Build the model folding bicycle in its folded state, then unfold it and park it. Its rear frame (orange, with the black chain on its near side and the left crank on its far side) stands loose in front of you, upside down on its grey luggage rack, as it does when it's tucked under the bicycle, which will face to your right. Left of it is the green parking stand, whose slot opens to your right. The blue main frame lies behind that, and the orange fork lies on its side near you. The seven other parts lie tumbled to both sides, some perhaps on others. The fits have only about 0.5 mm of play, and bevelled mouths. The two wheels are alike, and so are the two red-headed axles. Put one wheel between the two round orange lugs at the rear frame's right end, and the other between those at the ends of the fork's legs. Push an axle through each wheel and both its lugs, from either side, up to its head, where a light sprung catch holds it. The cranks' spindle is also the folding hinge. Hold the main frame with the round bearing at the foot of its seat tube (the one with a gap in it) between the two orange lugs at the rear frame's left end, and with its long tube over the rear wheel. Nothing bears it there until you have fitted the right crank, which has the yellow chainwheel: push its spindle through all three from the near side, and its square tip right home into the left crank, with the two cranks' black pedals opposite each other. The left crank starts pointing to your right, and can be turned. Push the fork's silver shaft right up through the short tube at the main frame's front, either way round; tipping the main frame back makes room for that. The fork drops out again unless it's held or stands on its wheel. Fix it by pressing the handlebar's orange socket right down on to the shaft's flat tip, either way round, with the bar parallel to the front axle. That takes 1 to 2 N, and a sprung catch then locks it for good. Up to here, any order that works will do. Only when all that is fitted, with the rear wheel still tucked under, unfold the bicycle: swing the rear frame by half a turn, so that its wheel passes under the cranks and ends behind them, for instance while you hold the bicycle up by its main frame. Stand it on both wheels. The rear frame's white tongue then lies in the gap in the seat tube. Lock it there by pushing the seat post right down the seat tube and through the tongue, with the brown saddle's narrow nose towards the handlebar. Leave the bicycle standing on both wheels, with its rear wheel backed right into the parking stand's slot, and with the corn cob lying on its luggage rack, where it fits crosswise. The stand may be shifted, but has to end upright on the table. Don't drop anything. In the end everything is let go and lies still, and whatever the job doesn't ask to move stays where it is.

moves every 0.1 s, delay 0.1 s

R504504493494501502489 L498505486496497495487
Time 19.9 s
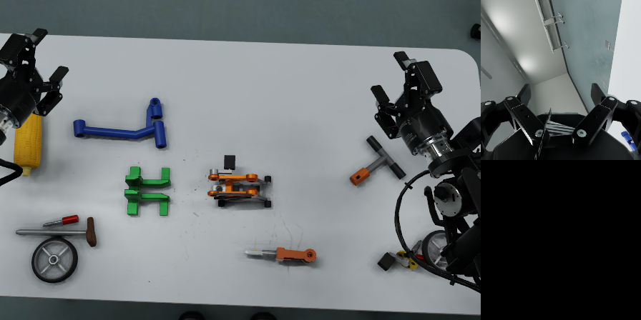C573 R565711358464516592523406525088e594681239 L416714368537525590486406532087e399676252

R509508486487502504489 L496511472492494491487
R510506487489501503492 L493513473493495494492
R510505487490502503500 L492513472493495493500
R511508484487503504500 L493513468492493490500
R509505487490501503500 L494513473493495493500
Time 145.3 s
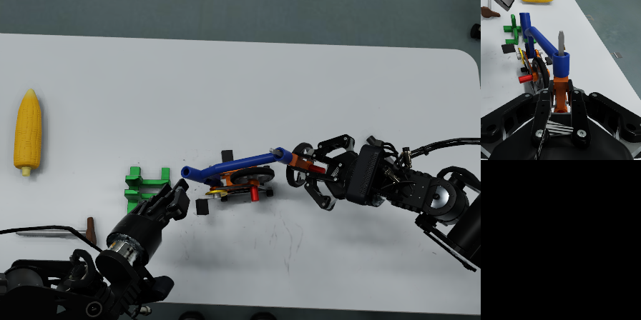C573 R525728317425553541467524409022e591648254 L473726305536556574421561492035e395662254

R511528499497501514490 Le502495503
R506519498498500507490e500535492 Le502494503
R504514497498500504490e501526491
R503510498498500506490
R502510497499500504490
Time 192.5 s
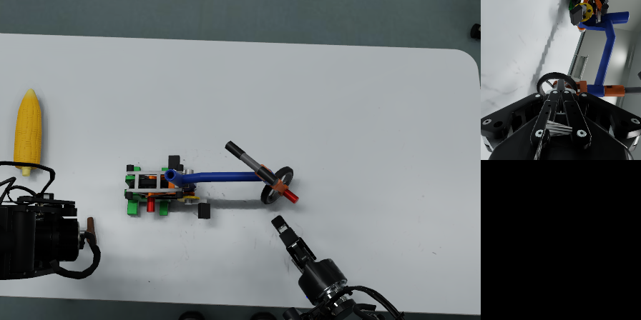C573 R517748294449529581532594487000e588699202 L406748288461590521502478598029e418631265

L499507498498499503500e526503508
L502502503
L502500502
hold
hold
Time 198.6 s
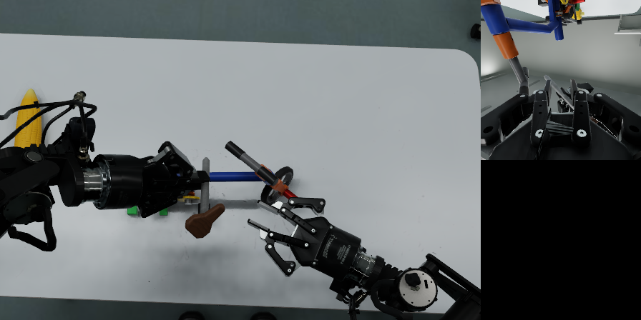C573 R506710291411504545545494589032e603682220 L487696299579559517542428554011e414611253

R498489500511496498500 L506502500499503498490e497509505
R496487499516495496500 L500502499e494505501
R495484500517494496500
R495482500517494497500
R496482500518494498500
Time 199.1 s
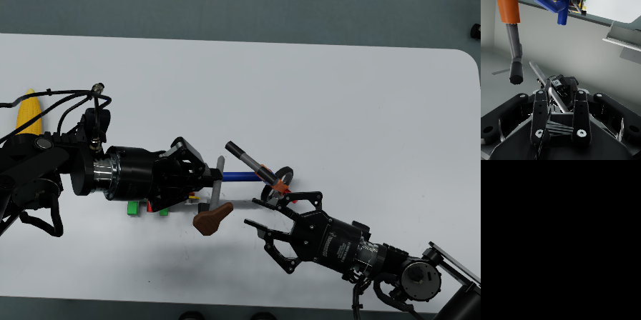C573 R504703291407500537535468588032e602681223 L490696300582556512543426553011e415615256

R495483500518494498500
R495484500518495498500
R494482499519495499500
R496489500511497499500
R497490501509498500500
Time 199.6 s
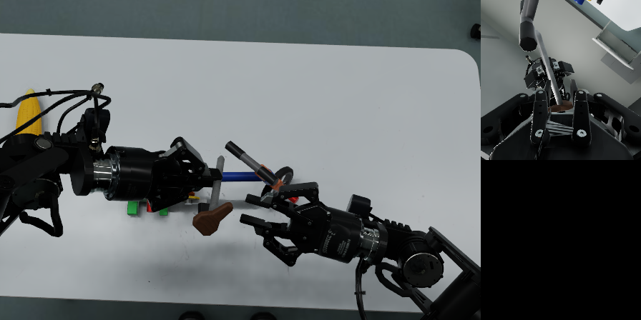C573 R502695290404494527525440576032e601681226 L490696300582556512542426553011e414615256

R497490499511497500500
R497489500511497500500
R498493501506499500500 Le494503499
R498493501505499500500 Le494503499
R497493499508498500500
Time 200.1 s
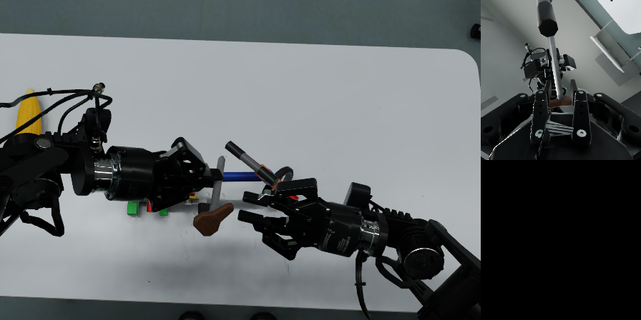C573 R501691290403492522522429567032e601681228 L490696300582556512543426553011e414615256

R497491500509498500500
R497492500508498500500
R497493500507498500500
R498496501503499501500
R499497501
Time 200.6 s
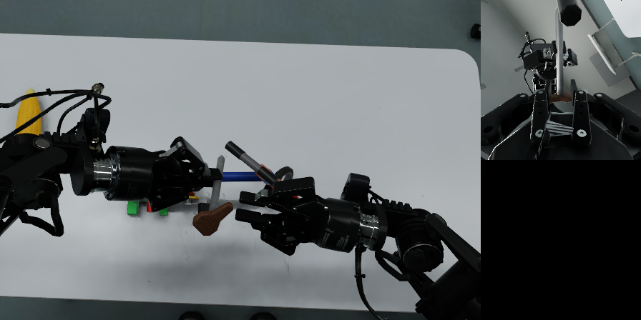C573 R500688289402490518519421558032e599682229 L490696300582556512542426553011e413615256

hold
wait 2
R492498501501499500500
R485498502
R484499501501498500500
R487499500
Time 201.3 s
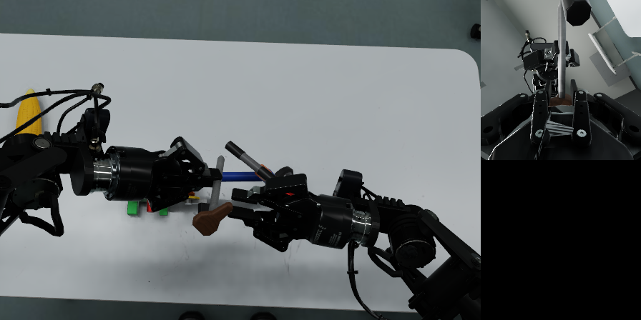C573 R496687290402489517518421558032e598683231 L490696300582556512542426553011e413616256

R491499501
R492499501
R492500500
R492500500
R492499500
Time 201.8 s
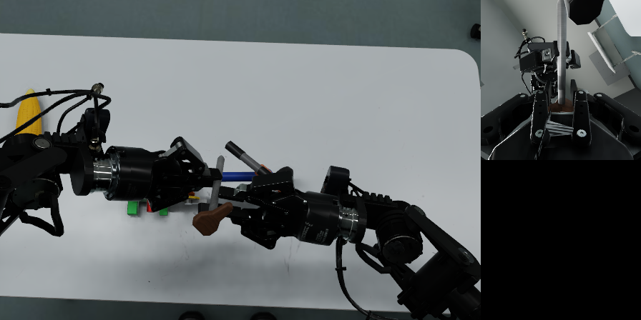C573 R492687291402489516518420558032e595684234 L490696300582556512543426553011e413616256

R494499500
R496500500
R498500500
R499501500500500499469
R499501500500500499469
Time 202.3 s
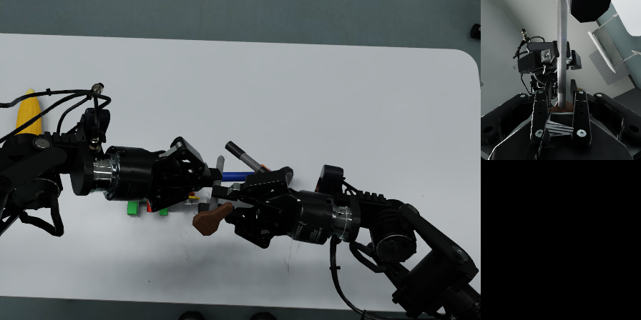C573 R490687291402489516518420558026e594685234 L490696300582556512543426553011e413616256

R499500499500499500481
R500500500500500500489
R500500500500500500489
R500500499500500500489
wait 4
L500500500500500500514
L500500500500500500514
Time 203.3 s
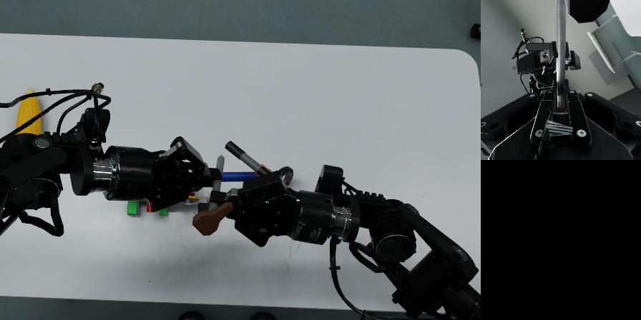C573 R490687291402490516517420558012e594685235 L490696300582556512542426553012e413616256

L500500500500500500511
hold
hold
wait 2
L483489497
L466477494
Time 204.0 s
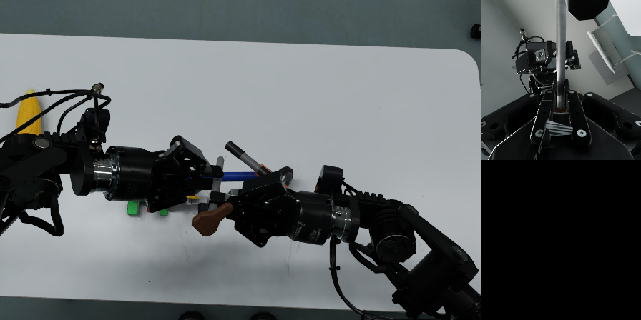C573 R489687291402490515517420558012e594685235 L489695299582556512543427553024e412615255

L476480500
L493489503
L500497500
hold
hold
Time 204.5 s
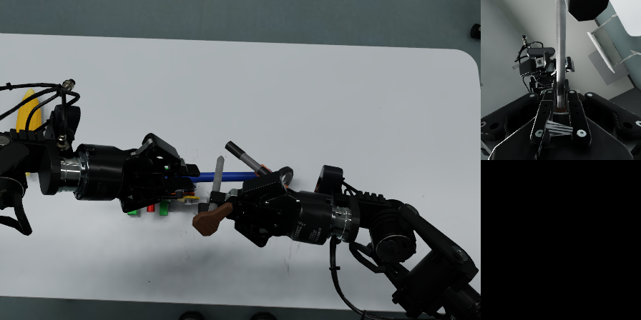C573 R489687291402490515517420558012e594685234 L482690298582556512543427553024e406613249

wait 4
R499495502497504499490 L486500496500495500500
R497489503494507498490 L471500492500491501500
R496485500494507499490 L465498491500489500500
R498490499497505499490 L479496496501493499500
R497492500496505499490 L478496495501493499500
R495491502494507499490 L470498493501491500500
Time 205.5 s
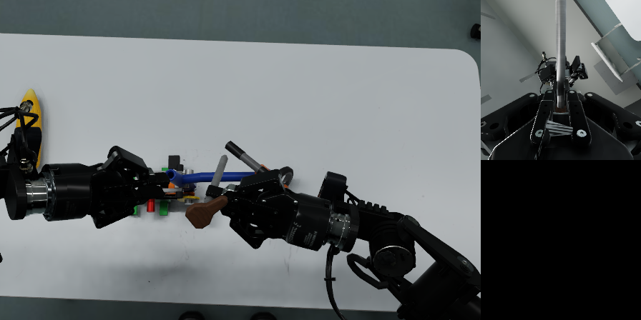C573 R489683293404495527522425562012e597683233 L469691295579557523536427558024e398612240

R493488501493508499490 L465498492500490499500e470510463
R495491500496505500490 L479496496501493499500e479510474
R493492501496504500490 L477496496501492499500
R491493505494507499490 L470498492501491499500
R487489503494507500490 L466497493501490498500
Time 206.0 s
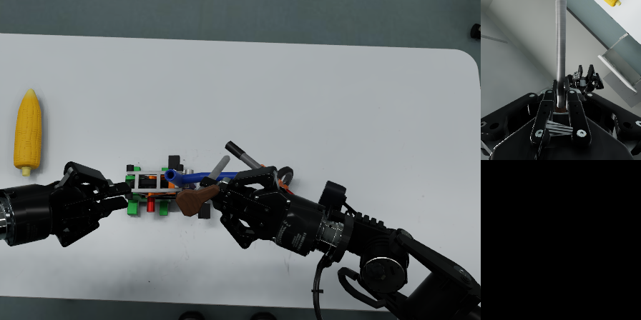C573 R486680295409501540529431567012e596683233 L455691291574558534528428563024e387615226

R490492500496504501490 L480494497502493498500
R485493504494506502490 L495493501502497498500
R480495511490511501490 L501496501
R471495510489510503490
R468497510489510504490
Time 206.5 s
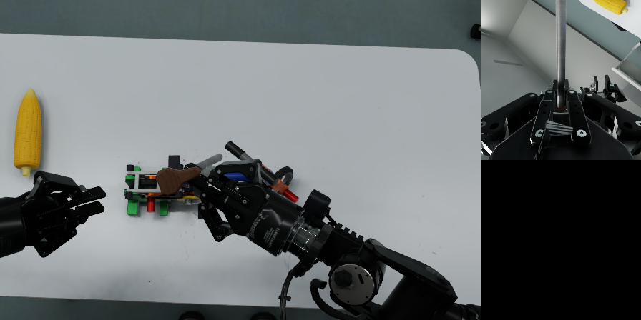C573 R480679301417507555541442570012e588688238 L448690290572556540522426564024e380621216

R467504512489510505490
R466507512489509506490
R477506506492505504490
R479510504492504505490e478502508
R479518509491506505490e478501507
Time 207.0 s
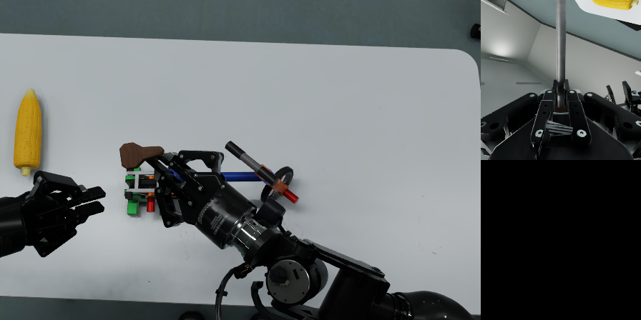C573 R468683308427512567557458571012e569696244 L448690290572556540522427564024e380621216

R480515507493505504490
R486513503494503504490
R491515501495502504490e495500502
R494516501495502504490e500497504
R496511502497501502490
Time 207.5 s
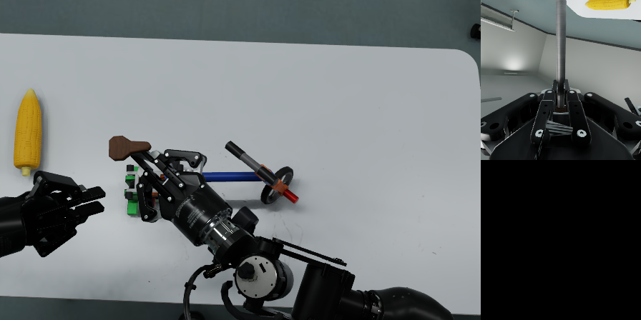C573 R462691311431515571566472570012e562698245 L448690290572556540522427564024e380621216

R497509501498501502490
R496507500498501502490
R496508499498501502490e499498503
R496505499498500502490e500497504
R498504500
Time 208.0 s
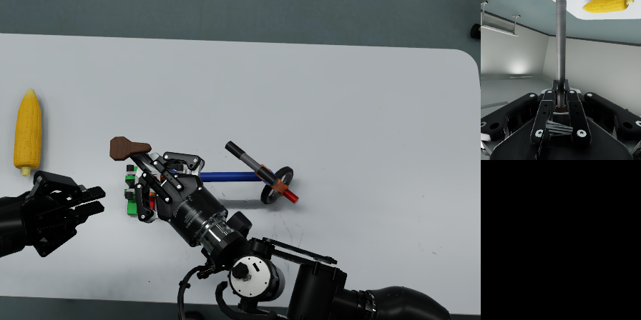C573 R460696311432515572568477569012e561698246 L448690290572556540522427564024e380621216

R500502500
R500503500
R500504499
R500502499
hold
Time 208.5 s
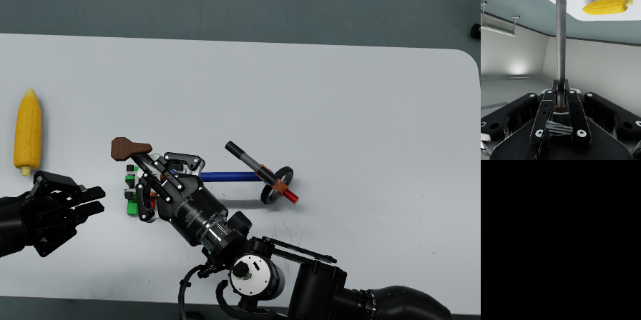C573 R461698312432515572568478570012e561698246 L448690290572556540522427564024e380621216

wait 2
R500502498501501501490
R502505498502503501490
R502510498
R501510499
R504519500
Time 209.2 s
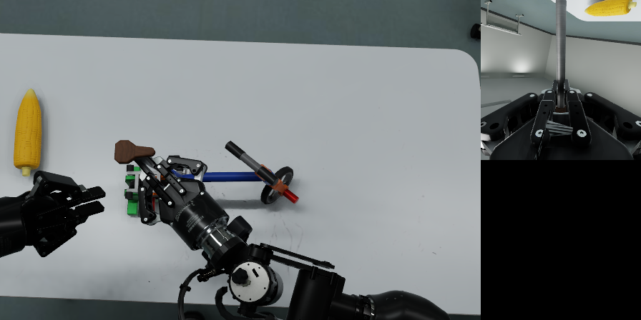C573 R461700311434514574570477567012e562699244 L448690290572556540522427564024e380621216

R507528501
R508531501
R507525501
R506520501
R503512501
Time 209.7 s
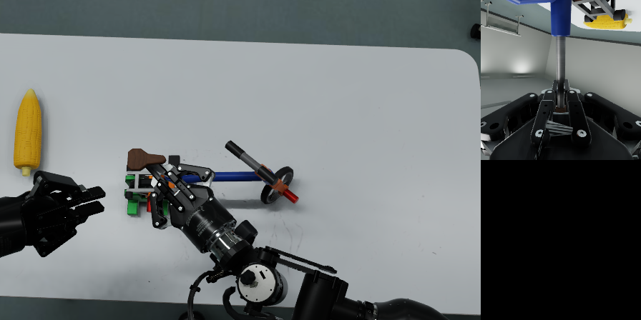C573 R464711312434513574570477567012e564700241 L448690290572556540522427564024e380621216

R502510500
R502509500
R502510500
R502506500
R501506499
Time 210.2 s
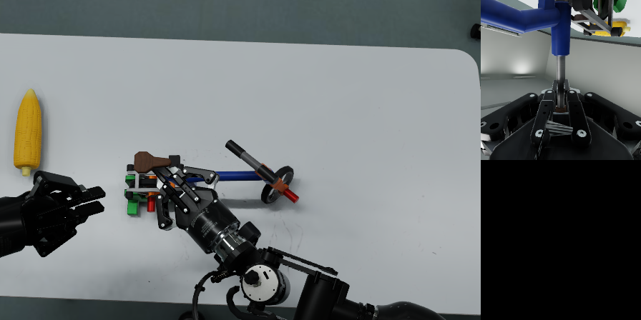C573 R466716312434514574570477567012e564701240 L448690290572556540522427564024e380621216

R501507500
R502508500
R502507500
R501506500
R500503500
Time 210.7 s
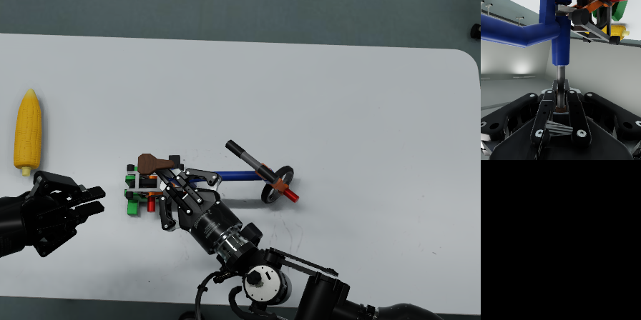C573 R467719312434514574570477567012e565701239 L448690290572556540522427564024e380621216

hold
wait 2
R498499500
R496498500
R497498500500500501514
R498499500500500501512
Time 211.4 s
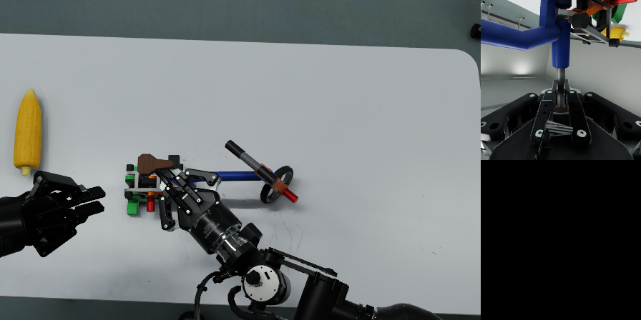C573 R466720312434514574570477567012e564701239 L448690290572556540522427564024e380621216

R498499500500500500509
hold
hold
hold
hold
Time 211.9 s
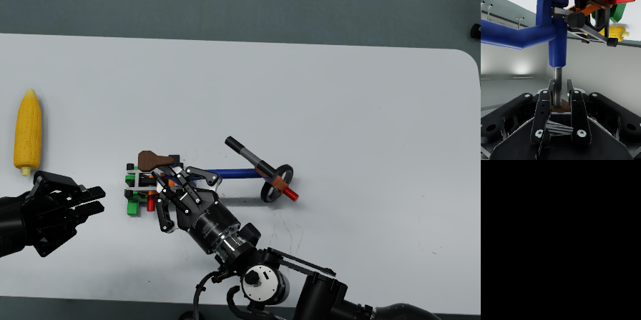C573 R466719312434514574570477567022e564701239 L448690290572556540522427564024e380621216

R504497496
R508495492
R510497491
R508499493
R507499494
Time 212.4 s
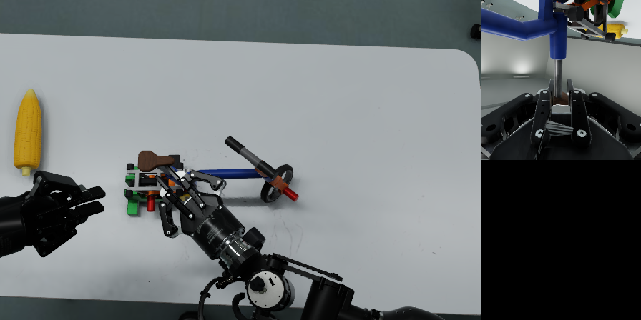C573 R468717310434513574570477567022e567701238 L448690290572556540522427564024e380621216

R506499494
R506499495
R506499495
R506499496
R503501497
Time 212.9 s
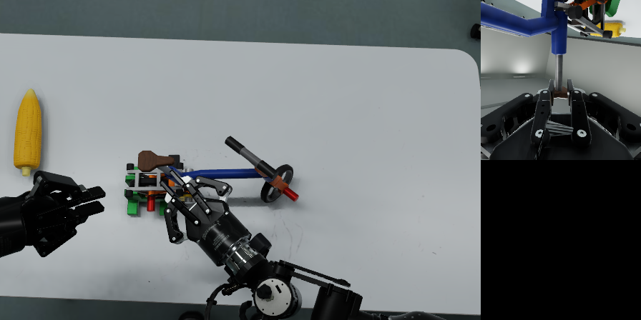C573 R470716307434513574570477567022e570701236 L448690290572556540522427564024e380621216

R502502499e500503495
R501502500
hold
hold
hold
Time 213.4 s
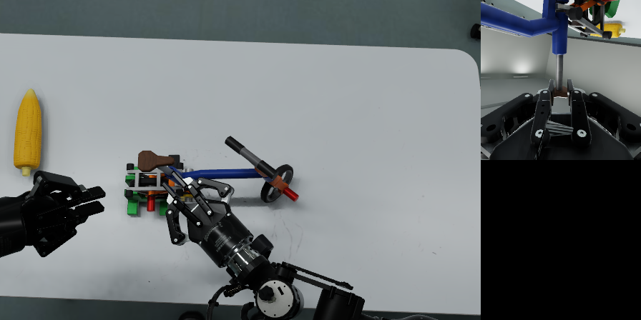C573 R471716307434513574570477567022e570702235 L448690290572556540522427564024e381621216

hold
L490510506504502506510
L480520513507503512510
L481520511504501510506
L482521510504502510510
L479524513506503513509
L481521511504502511506
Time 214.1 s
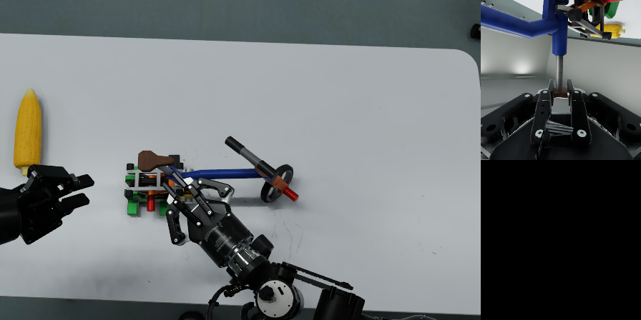C573 R471716307434514574570477567022e570702235 L439698296564563544537425554038e382619221

L482521510504503511500
L478524514505504513500
L482521510503503511500
L482521510503503512509
L479523513505504513509
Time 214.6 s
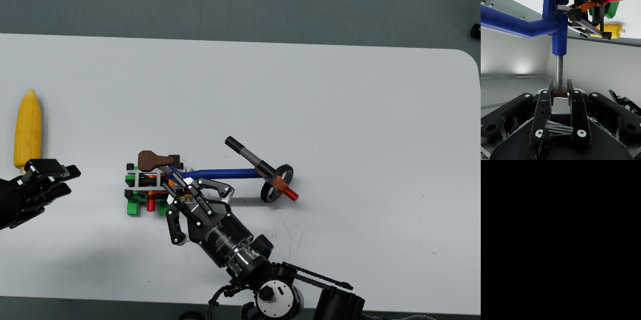C573 R471716307434514574570477567022e570702235 L430708303553571547555430545043e386619230

L482520511503503511506
L482521510502503511510
L479523514504505513509
L482521510502504511506
L482521509501504512510
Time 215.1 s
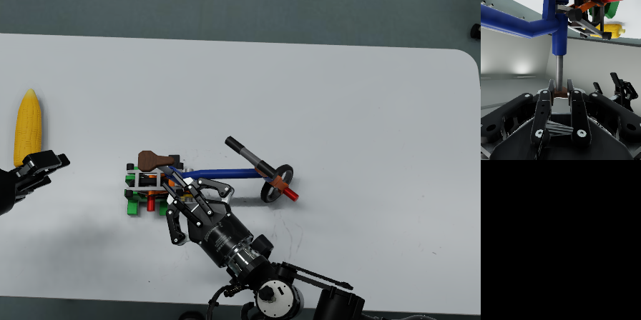C573 R471716307434514574570477567022e570702235 L420718310540577550572440535058e389621238

L479522513503505514509
L483519511502505511506e504510514
L483521510501505511505
L478524513502505514500
L483521510501504512500
